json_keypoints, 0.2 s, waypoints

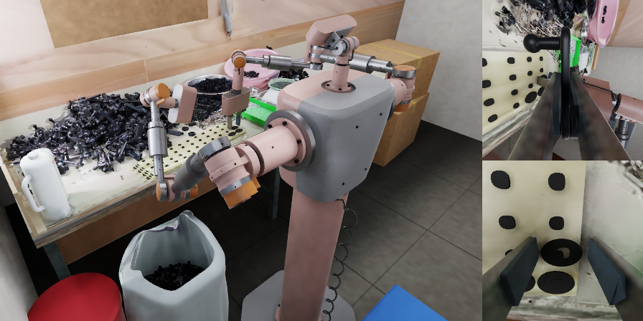R 548 -74 29, 10 4 -99, 12 -99 -2, 46. L 583 61 140, 18 -88 -44, 12 -43 90, 6. Camera -487 752 740, 63 -53 -56, -64 -77 0
{"right": {"points": [536.1, -78.6, 148.3, 544.4, -41.6, 29.8, 552.1, -106.8, 28.2]}, "left": {"points": [561.7, 166.4, 193.1, 584.5, 55.3, 151.9, 581.2, 66.5, 128.3]}}

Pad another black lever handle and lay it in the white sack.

{"right": {"points": [535.5, -77.8, 143.0, 544.0, -41.2, 24.3, 551.9, -106.5, 23.0]}, "left": {"points": [561.8, 166.4, 193.1, 584.1, 56.6, 149.0, 581.7, 65.1, 131.1]}}
